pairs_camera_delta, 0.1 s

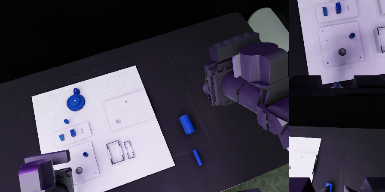R 168 -20 594, -31 -36 88, 92 -36 17, 28. L -200 274 632, -6 5 100, 99 -16 6, 13. Camera 761, -1 -42 -91

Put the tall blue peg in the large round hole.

R: rotation rx=+0.1 ry=+0.0 rz=-0.1 | L: position x=+1 y=-58 z=+22 rotation rx=+1.7 ry=+0.5 rz=+1.5 grip=-13
